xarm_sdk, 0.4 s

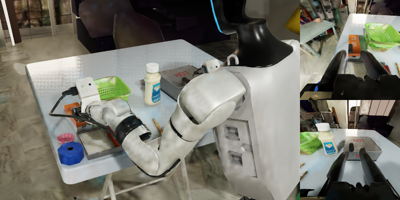R 278 -238 85, 92 -34 -19, -35 -94 1, 35. L 420 104 83, 85 -28 -44, -31 -95 0, 32. Camera -261 594 571, 58 -66 -48, -75 -66 0
right.set_servo_cartesian([278.4, -238.4, 85.3, 177.4, -79.2, -17.9])
right.set_gripper_position(379)
left.set_servo_cartesian([419.5, 104.2, 83.4, 179.5, -63.9, -17.8])
left.set_gripper_position(353)

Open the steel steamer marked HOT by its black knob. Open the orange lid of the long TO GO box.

right.set_servo_cartesian([278.4, -238.4, 85.4, 177.1, -79.2, -17.6])
right.set_gripper_position(375)
left.set_servo_cartesian([421.0, 107.0, 85.3, 179.4, -64.2, -17.2])
